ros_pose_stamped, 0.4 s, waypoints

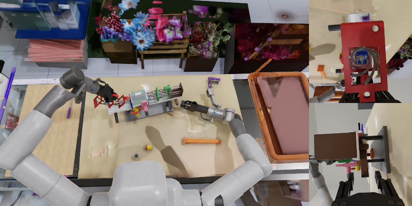R 492 -209 68, 33 95 -1, 0 -1 -100, 43. L 480 143 219, 11 -47 -88, 98 21 1, 14. Camera 41 -40 1125, 40 -1 -92, -3 -100 -1
right_pose: {position: {x: 0.4925, y: -0.2087, z: 0.0677}, orientation: {x: -0.702, y: 0.116, z: -0.118, w: 0.693}}
right_gripper: {position: 0.0432}
left_pose: {position: {x: 0.4803, y: 0.1434, z: 0.2189}, orientation: {x: 0.610, y: 0.752, z: -0.154, w: 0.196}}
left_gripper: {position: 0.0140}

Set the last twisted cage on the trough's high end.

right_pose: {position: {x: 0.4926, y: -0.2089, z: 0.0677}, orientation: {x: -0.702, y: 0.115, z: -0.118, w: 0.693}}
right_gripper: {position: 0.0437}
left_pose: {position: {x: 0.4818, y: 0.1389, z: 0.2186}, orientation: {x: 0.607, y: 0.752, z: -0.160, w: 0.199}}
left_gripper: {position: 0.0000}
